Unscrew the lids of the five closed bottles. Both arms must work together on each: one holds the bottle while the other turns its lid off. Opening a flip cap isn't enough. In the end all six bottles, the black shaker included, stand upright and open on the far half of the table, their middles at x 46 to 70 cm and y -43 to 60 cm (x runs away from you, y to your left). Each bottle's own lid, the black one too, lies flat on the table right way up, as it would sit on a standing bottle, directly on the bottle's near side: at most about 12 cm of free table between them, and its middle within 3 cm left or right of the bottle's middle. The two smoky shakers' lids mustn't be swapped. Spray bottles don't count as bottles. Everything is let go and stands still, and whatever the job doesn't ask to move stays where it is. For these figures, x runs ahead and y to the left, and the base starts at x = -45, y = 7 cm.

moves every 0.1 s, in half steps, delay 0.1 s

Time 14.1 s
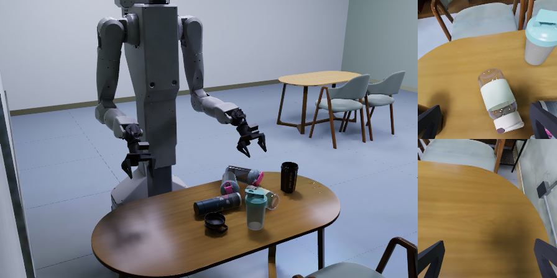C520 R431671609529562427413486454089e369642747 L557671670542561433411514457089e482642802 E500565

B518494502
B519494502
B519493501
B519493501
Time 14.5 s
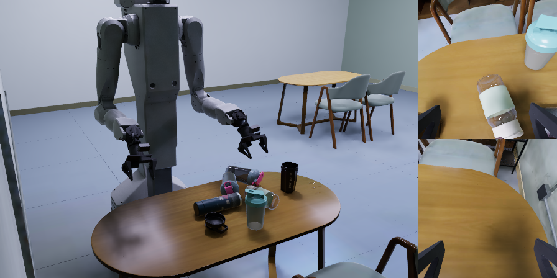C520 R432671604529562427413486453089e369642742 L558671666543561433411514456089e482642797 E500565

B519493501
B519493501
B519494501
B519494501
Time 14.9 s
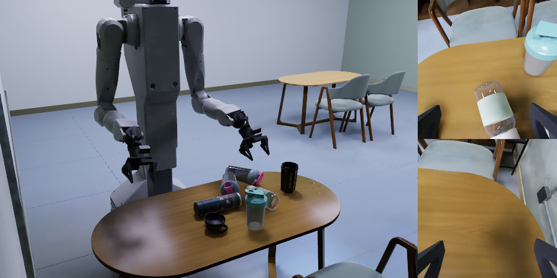C520 R433671599529562427413486453089e370642736 L559671661543561433411514456089e483642792 E500565

B519494501
B519493501
B519493501
B519493501
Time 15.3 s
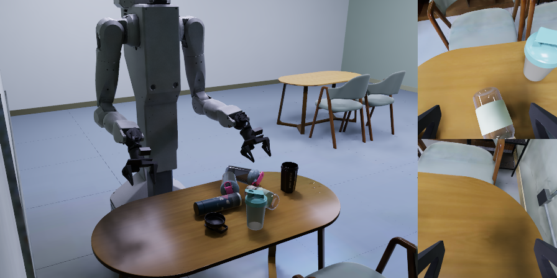C520 R435671594529562427413486453089e371642731 L560671656543561433411514456089e484642788 E500565

B519493501
B519494502
B519494502
B519494501
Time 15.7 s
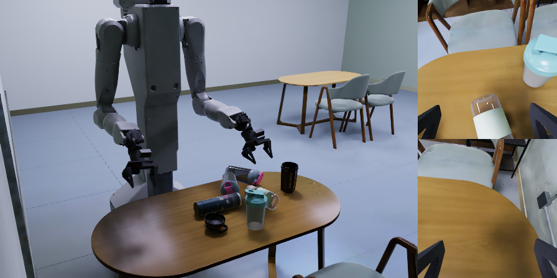C520 R436671589530562427413486453089e372642726 L561671651543561433411514456089e485642783 E500565

B518493501
B518493501
B518493501
B519493501
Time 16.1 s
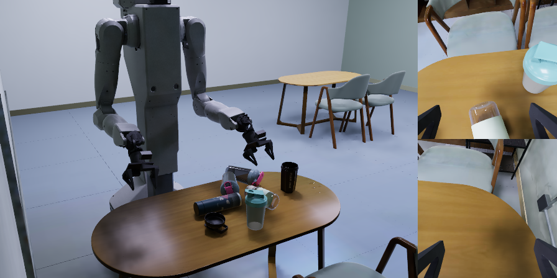C520 R437671584530562427413486453089e373642721 L562671647543561433412514456089e486642778 E500565

B519494501
B519494502
B519494502
B519493501
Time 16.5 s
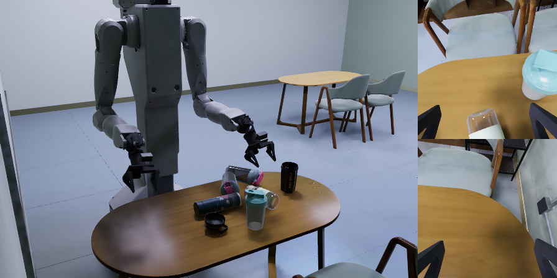C520 R439671579530562427413486452089e374642716 L564671642543561434412514455089e486642773 E500565

B519493501
B519493501
B519493501
B519494501
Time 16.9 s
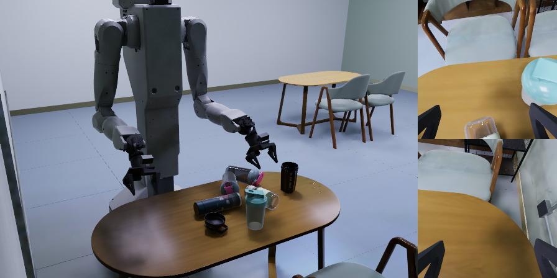C520 R440671574530562427413486452089e375642711 L565671637543561434412514455089e487642768 E500565

B514495501
B509497501
B505498500
hold
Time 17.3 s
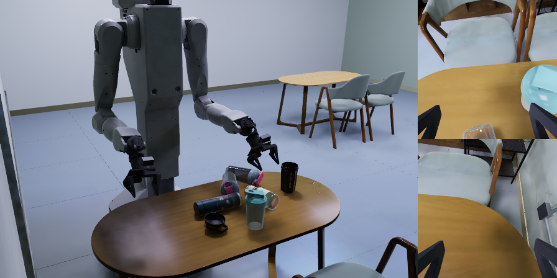C520 R441671570530562427413486452089e376642707 L566671634544561434412514455089e488642764 E500565

hold
hold
hold
L503500511502500501460
L507502522501500503460
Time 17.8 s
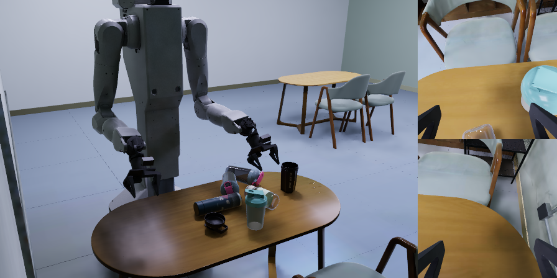C520 R441671570530562427413486452089e376642706 L566671634544561434412514455082e488642765 E500565

L513508548503500506467
L524512570506498506487
L523512562507498504500
L518512560506500506500
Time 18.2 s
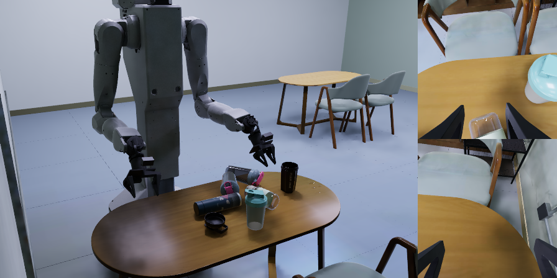C520 R441671570530562427413486452089e376642706 L569672643542564435412512454041e489642770 E500565

L515512562505500507500
L521508572505500507500
L517510557507500504500
L517512557507500504500
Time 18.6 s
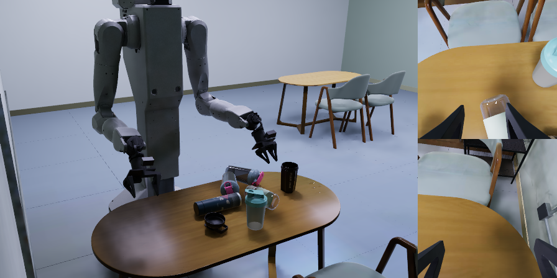C520 R441671570530562427413486452089e376642706 L573673654539568437411509455041e490641778 E500565

L517512561505500507500
L521508570505498507500
L520508556507498504500
L514512555507500504500
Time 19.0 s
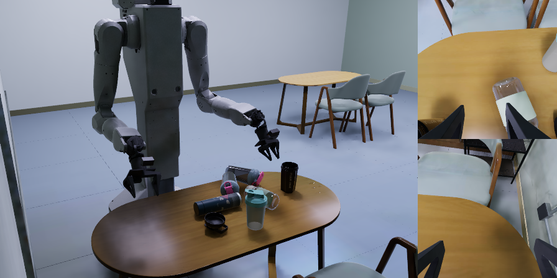C520 R441671570530562427413486452089e376642706 L577675666537571440412507454041e492639786 E500565

L512510558505500507500
L521510570507498508500
L520510556507498504500e522482544
L517510554505500503500e523480546
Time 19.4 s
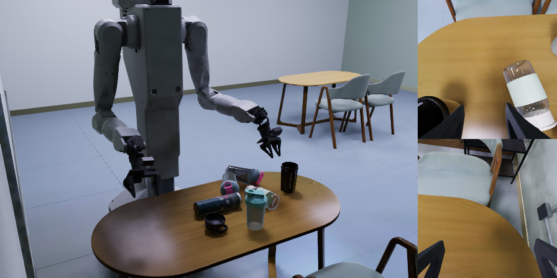C520 R441671570530562427413486452089e376642706 L580677677534575443412504453041e494637793 E500565

L517510561506502506500
L522512573508500506500
L518508555507498504500
L510508544504498505500
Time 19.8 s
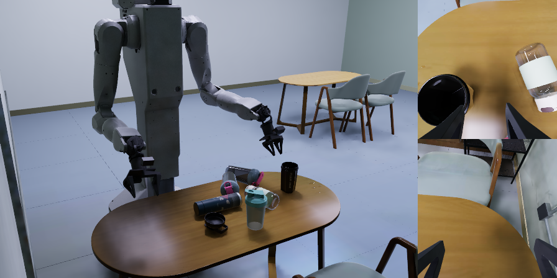C520 R441671570530562427413486452089e376642706 L584678689531578446412503453041e497633802 E500565

L507508538503500506500
L507508538e520480535
L512506536504500502500e522478535
L514504533504500500500
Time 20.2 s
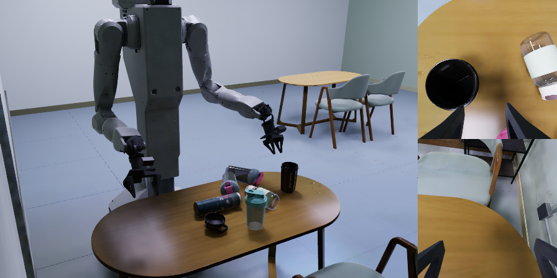C520 R441671570530562427413486452089e376642706 L585680695528580447412500453041e499631807 E500565

L510502524
L503504515502500501500
L502504513501500503500
L503504515e518484521
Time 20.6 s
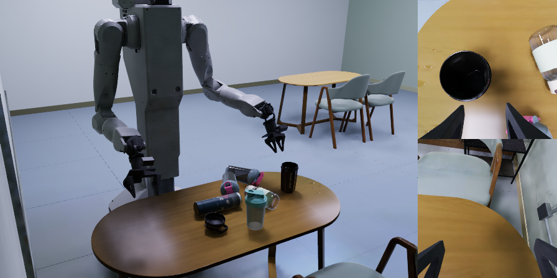C520 R441671570530562427413486452089e376642706 L587680699528581448412501453041e501628810 E500565

L506504519504500502500e522480523
L510500519
L504500509
hold
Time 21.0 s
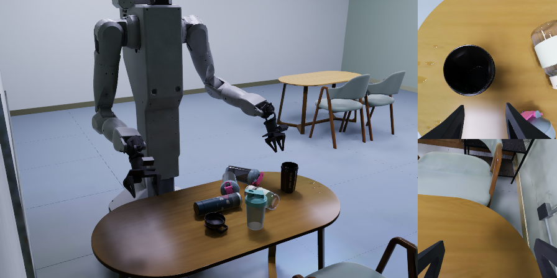C520 R441671570530562427413486452089e376642706 L588680702528582449412500453041e504626813 E500565

hold
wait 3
L500508496
L502514488
L506530472
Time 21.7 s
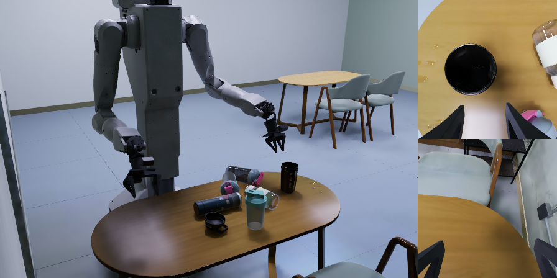C520 R441671570530562427413486452089e376642706 L588681703527582450412501453041e504626813 E500565

L511538458
L517542448e529512459
L518546446e531512455
L514526465
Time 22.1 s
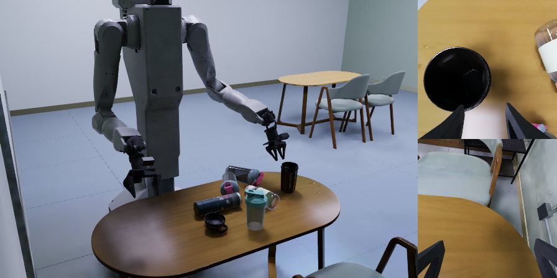C520 R441671570530562427413486452089e376642706 L588691695526583450412500453041e506629807 E500565

L521520473
L517536473
L514542474
L513532475e522502476
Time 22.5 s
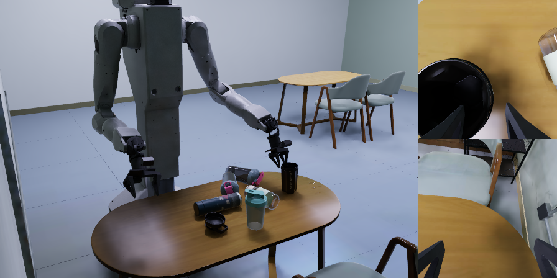C520 R441671570530562427413486452089e376642706 L591698690527583450412500453041e510630801 E500565

L513516480e521498486
L509508487
L514500496
L508498498
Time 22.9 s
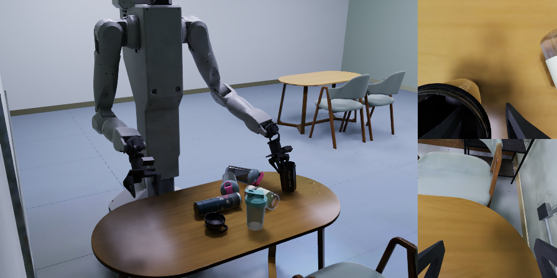C520 R441671570530562427413486452089e376642706 L591702687526583450412500453041e512631797 E500565

L505496498498498499460
L505496498498498499460
L504496497498500499473
L504498497498500499483
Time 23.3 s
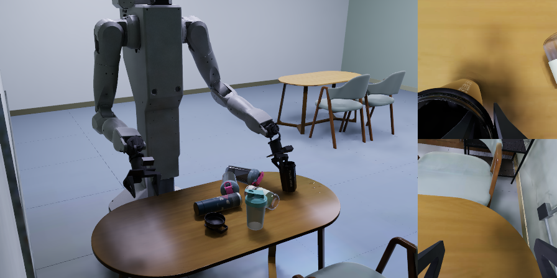C520 R441671570530562427413486452089e376642706 L593702687527582450412500452017e512631797 E500565

L504498497498500499484
L501498498500500500484
hold
hold
R505502503501498503460
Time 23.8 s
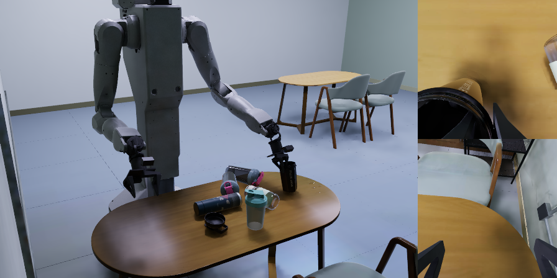C520 R441671570530562427413486452089e376642706 L593702687528582450412500452016e513631797 E500565

R513506505504494505460
R531514514510488512462
R545516517512482516482 Le511492508
R556518518513478518500 L500496500e515490510
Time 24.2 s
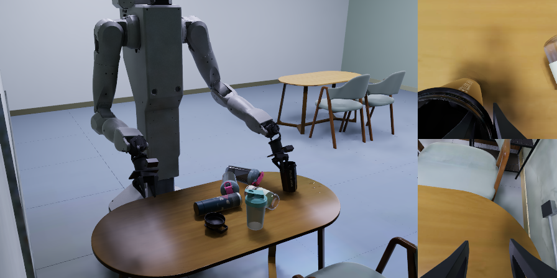C520 R445674573531567433417484446038e375642704 L593702686528582450412500452016e513631797 E500565

R556522518514476521500 L502490501
R533514506510484515500 L501494503
R534512504509484514500 L499484502
R543520514513480518500 L501474503
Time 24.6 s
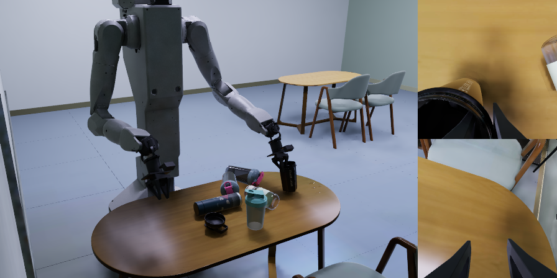C520 R456679578532577444428481433036e375641695 L593700686527582450412500452016e515630798 E500565

R538514514511482513500 L502476501
R539504512510484510500 L508472493e520474504
R556508518513478514500 L516470483e530480500
R560516528515482510500e593496518 L517476489
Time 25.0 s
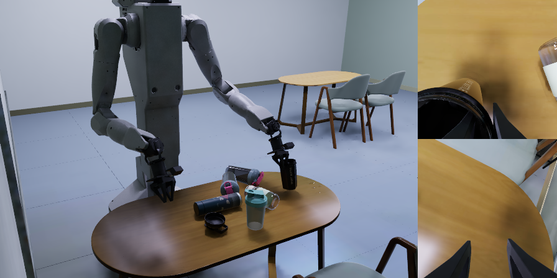C520 R461683579530583454440479423036e381639692 L593697685526582450412499452016e516627798 E500565

R569518532516478508500e567492493 L534480470
R564516525516476508500 L543490453
R539508507510482507500 L541490454
R530506500509484509500e526488469 L545488449
